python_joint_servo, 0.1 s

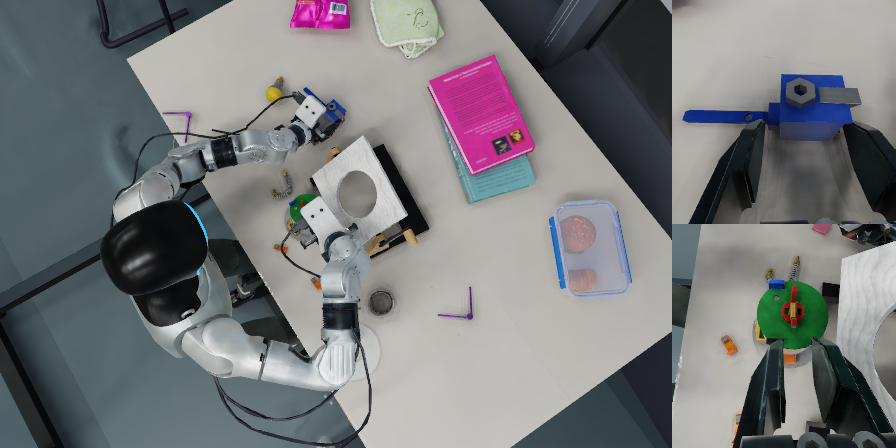R joints -74 -56 55 -12 48 40 49, 269 -7 126, -2 69 -72, 100 5 1, 16. L joints -38 35 -22 17 -57 24 35, 428 216 18, 84 21 -50, 24 -97 0, 52. Camera 157 -260 1229, 12 20 -97, 85 -53 0
right.servo_j([-1.292, -0.976, 0.955, -0.218, 0.839, 0.701, 0.860])
right.gripper.move(0.016)
left.servo_j([-0.670, 0.608, -0.389, 0.294, -0.997, 0.425, 0.618])
left.gripper.move(0.052)

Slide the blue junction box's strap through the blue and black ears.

left.servo_j([-0.671, 0.606, -0.397, 0.294, -0.992, 0.425, 0.618])
left.gripper.move(0.049)
